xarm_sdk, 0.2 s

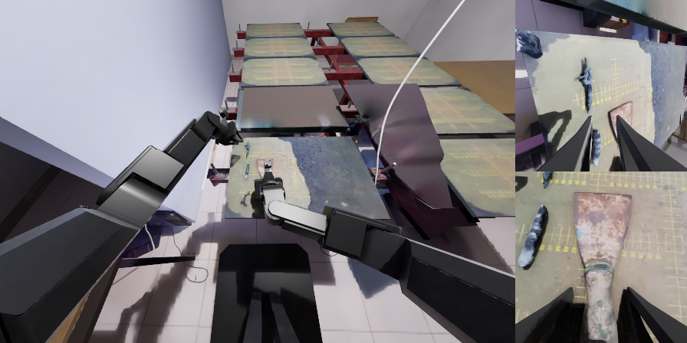R 489 -11 17, 61 4 -79, 7 -100 0, 58. L 667 108 92, 21 -57 -79, -8 -82 57, 25. Base. Camera 217 23 573, 52 1 -86, -1 -100 -2
right.set_servo_cartesian([489.1, -10.6, 16.6, -179.9, -38.0, 3.8])
right.set_gripper_position(497)
left.set_servo_cartesian([666.8, 108.2, 91.7, 144.4, -12.5, 3.2])
left.set_gripper_position(213)
base.move(0.0, 0.0, 0.0)

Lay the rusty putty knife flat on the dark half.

right.set_servo_cartesian([489.4, -10.4, 16.7, -179.9, -38.0, 3.8])
right.set_gripper_position(439)
left.set_servo_cartesian([666.9, 108.0, 92.2, 144.4, -12.6, 3.2])
left.set_gripper_position(221)
